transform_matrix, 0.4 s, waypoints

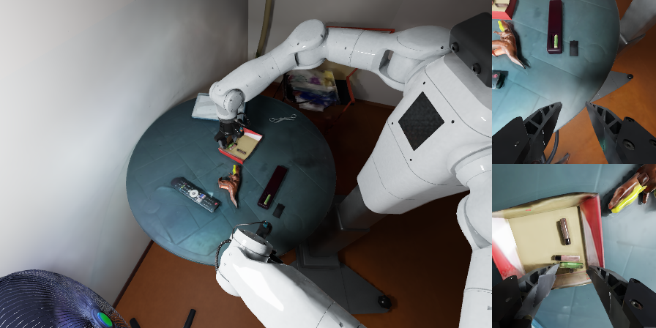R 508 -272 31, 1 1 -100, 64 77 1, 53. L 367 176 85, -16 -34 -93, -90 44 0, 40. Camera 398 336 753, 3 -57 -82, -100 -5 0
right matrix: -0.765 0.644 0.007 0.508 0.644 0.765 0.006 -0.272 -0.001 0.009 -1.000 0.031; gripper: 0.053
left matrix: -0.408 -0.899 -0.162 0.367 -0.833 0.439 -0.336 0.176 0.373 -0.002 -0.928 0.085; gripper: 0.040

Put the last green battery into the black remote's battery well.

right matrix: -0.767 0.641 0.009 0.507 0.641 0.767 0.000 -0.272 -0.007 0.006 -1.000 0.022; gripper: 0.054
left matrix: -0.405 -0.900 -0.162 0.367 -0.835 0.436 -0.335 0.176 0.373 0.000 -0.928 0.085
